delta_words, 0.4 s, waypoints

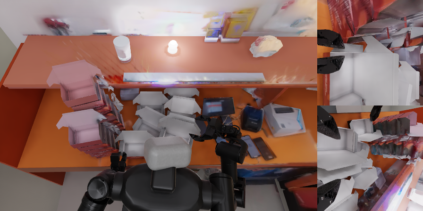R 211 995 472, -71 56 43, 39 -21 90, 92. L -217 1231 382, -1 60 80, 100 0 1, 16. Camera 1321, 2 85 52, 100 -2 0

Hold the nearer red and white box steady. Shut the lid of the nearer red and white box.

R left 14 away 6 tipaway 0 L up 1 tipaway 1 close 1
